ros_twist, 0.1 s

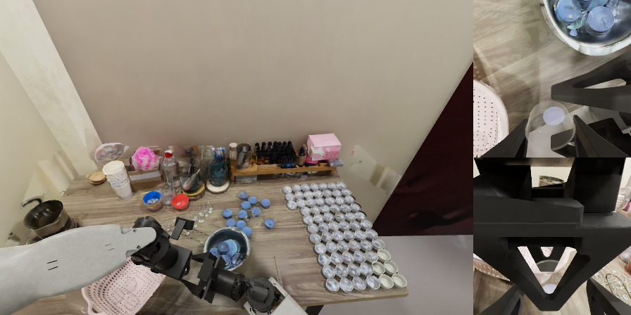R 441 205 125, 36 93 -9, 92 -33 20, 54. L 438 219 130, 16 -15 -98, -36 -93 9, 39. Base. Camera 156 58 748, 76 1 -64, 0 -100 -2

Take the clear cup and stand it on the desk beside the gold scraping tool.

right_twist: {linear: {x: 0.009, y: 0.031, z: 0.002}, angular: {x: 0.00, y: 0.00, z: 0.00}}
right_gripper: {position: 0.056}
left_twist: {linear: {x: 0.000, y: 0.000, z: 0.000}, angular: {x: 0.00, y: 0.00, z: 0.00}}
left_gripper: {position: 0.037}
cmd_vel: {linear: {x: 0.000, y: 0.000}, angular: {z: 0.00}}
